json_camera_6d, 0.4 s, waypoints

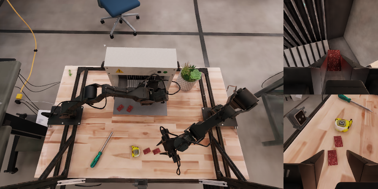R 104 309 810, -73 49 48, -33 -86 39, 42. L 83 -46 924, 26 -43 87, 94 31 -14, 25. Camera 932, 1 -41 -91
{"right": {"position": [0.104, 0.309, 0.810], "rotation": [-0.605, -0.122, -0.787, -0.328, -0.862, 0.386], "gripper": 0.042}, "left": {"position": [0.083, -0.046, 0.924], "rotation": [0.207, -0.851, -0.482, 0.943, 0.305, -0.135], "gripper": 0.025}}

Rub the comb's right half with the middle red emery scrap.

{"right": {"position": [0.104, 0.309, 0.810], "rotation": [-0.606, -0.124, -0.786, -0.324, -0.864, 0.386], "gripper": 0.042}, "left": {"position": [0.056, -0.046, 0.930], "rotation": [0.227, -0.847, -0.481, 0.933, 0.331, -0.143], "gripper": 0.000}}
